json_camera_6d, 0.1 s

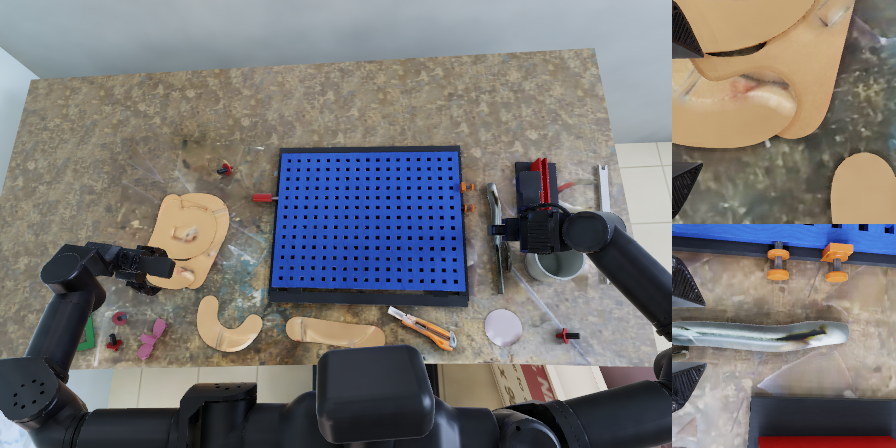R 441 16 1061, 10 3 99, 100 -2 -10, 43. L -496 142 1139, 9 28 96, -16 95 -26, 78. Camera 1127, -9 -28 -95
{"right": {"position": [0.441, 0.016, 1.061], "rotation": [-0.013, -0.999, 0.029, 0.995, -0.015, -0.098], "gripper": 0.043}, "left": {"position": [-0.496, 0.142, 1.139], "rotation": [0.984, 0.125, -0.129, -0.156, 0.952, -0.264], "gripper": 0.078}}

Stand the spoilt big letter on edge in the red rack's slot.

{"right": {"position": [0.441, 0.016, 1.061], "rotation": [-0.012, -1.000, 0.028, 0.995, -0.015, -0.097], "gripper": 0.043}, "left": {"position": [-0.487, 0.156, 1.168], "rotation": [0.981, 0.133, -0.139, -0.167, 0.949, -0.269], "gripper": 0.078}}
